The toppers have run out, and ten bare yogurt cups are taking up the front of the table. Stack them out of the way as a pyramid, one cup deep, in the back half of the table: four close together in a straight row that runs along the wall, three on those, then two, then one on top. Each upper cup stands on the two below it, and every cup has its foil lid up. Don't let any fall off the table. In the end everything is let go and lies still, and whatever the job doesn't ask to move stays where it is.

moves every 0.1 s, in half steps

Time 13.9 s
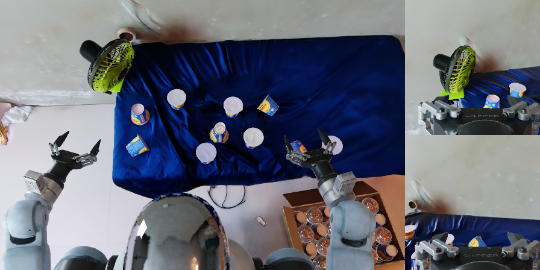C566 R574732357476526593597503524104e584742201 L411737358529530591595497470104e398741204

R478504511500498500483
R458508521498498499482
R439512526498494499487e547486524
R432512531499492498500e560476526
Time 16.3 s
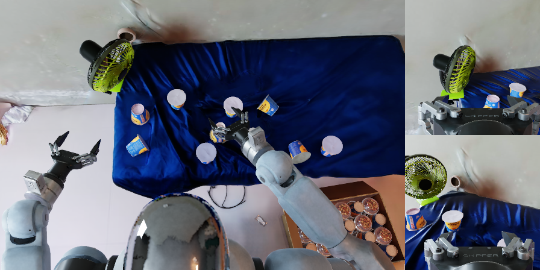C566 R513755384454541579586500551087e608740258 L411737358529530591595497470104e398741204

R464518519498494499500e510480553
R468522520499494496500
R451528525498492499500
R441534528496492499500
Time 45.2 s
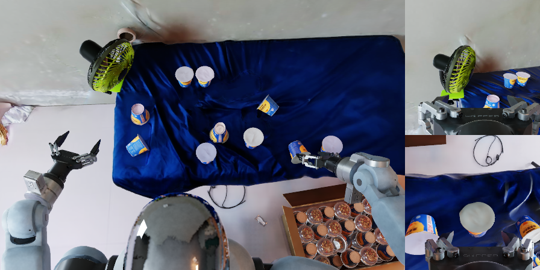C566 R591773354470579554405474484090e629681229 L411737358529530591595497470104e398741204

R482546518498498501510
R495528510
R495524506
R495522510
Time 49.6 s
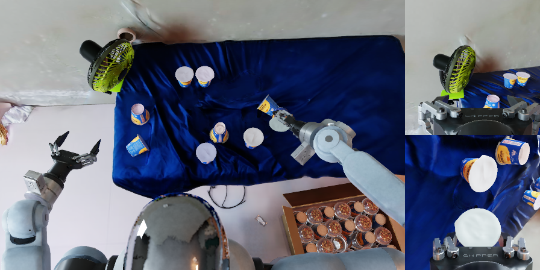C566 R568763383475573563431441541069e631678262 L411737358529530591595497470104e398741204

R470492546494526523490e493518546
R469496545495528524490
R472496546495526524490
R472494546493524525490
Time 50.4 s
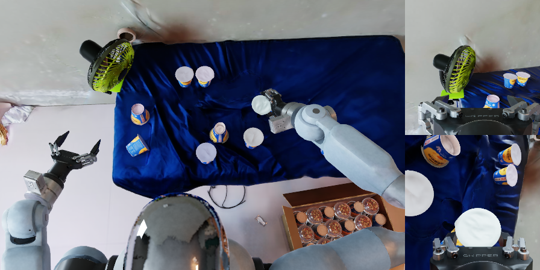C566 R554763399471572563478431569069e626683281 L411737358529530591595497470104e398741204

R477496549491524526490
R476498547489524526490e482526539
R474498547487522527490e480528539
R474498547485522527490
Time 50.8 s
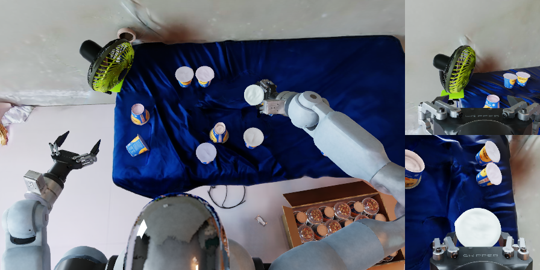C566 R548763407467572560504437578069e622687289 L411737358529530591595497470104e398741204

R476500547485522525490
R477500549485520525490
R474502547483520526490
R477504549480520525490
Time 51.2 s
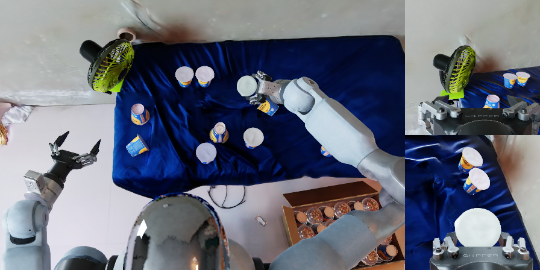C566 R541765416461573555526451583069e617691298 L411737358529530591595497470104e398741204

R474504552480520525490
R474506554480520525490
R472510552478518523490
R472512554478518523490
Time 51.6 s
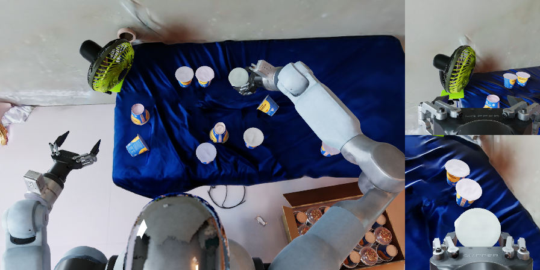C566 R533767425453574548544472585069e608695308 L411737358529530591595497470104e398741204

R471516557479518521490e442530551
R477522550480516518490
R482516537486512515490
R492516529490510507490
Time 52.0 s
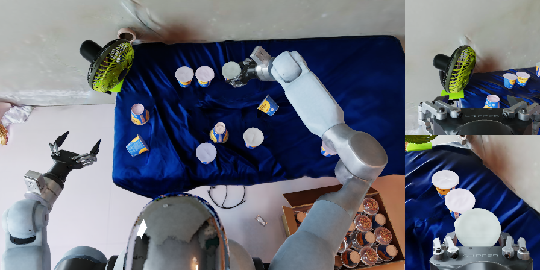C566 R527771432449575543554489584069e597699317 L411737358529530591595497470104e398741204

R490516524492508507490
R487516519492506507490
R494514514493504506490
R496510514497504505490
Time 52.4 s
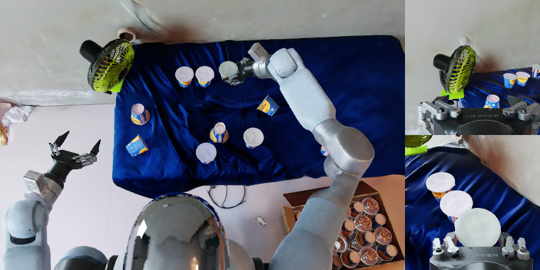C566 R525774435447575540557496582069e592701321 L411737358529530591595497470104e398741204

R495508512497504503490
R491508511497502503490
R491506511497502503490
R495506512497504503490e484492511
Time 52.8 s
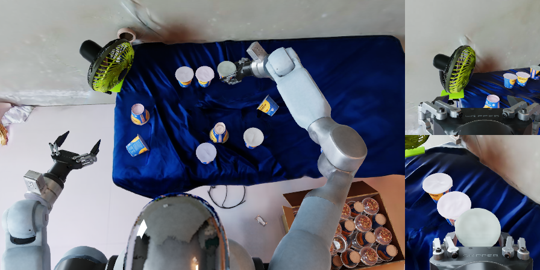C566 R523776437446575539558499581069e589702322 L411737358529530591595497470104e398741204

R498504507e490490509
R502498506
R502494506
R502494506
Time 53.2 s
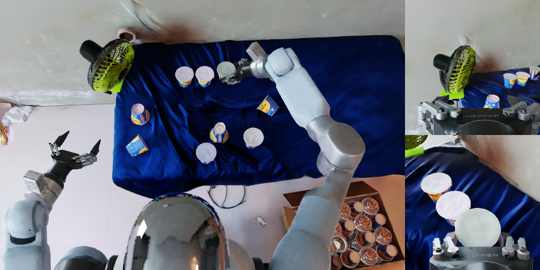C566 R523777437446575539559500581069e588701323 L411737358529530591595497470104e398741204

R501494504
R499494504
R499494504
R499494504
R499494502
R497494503
R497494503
R499496502
R499496502
R499496502
R499496502
R499496502
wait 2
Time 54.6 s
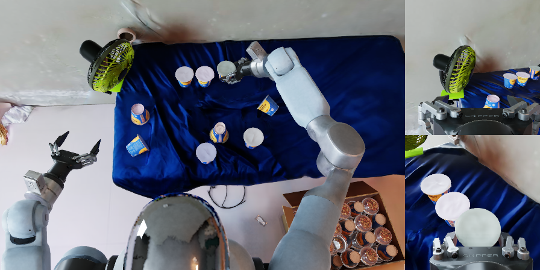C566 R523777438446575539559500581069e587701323 L411737358529530591595497470104e398741204

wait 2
R500510500
R498518501
R498524499
R499524498
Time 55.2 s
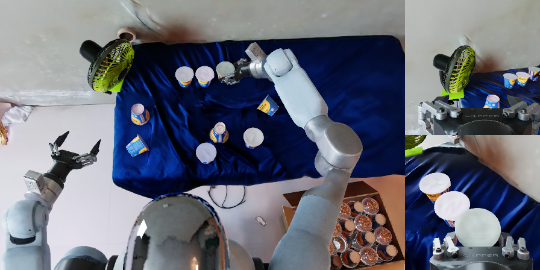C566 R522779438446574540559500581069e586702324 L411737358529530591595497470104e398741204

R499522498
R501522498
R501522498
R501520498
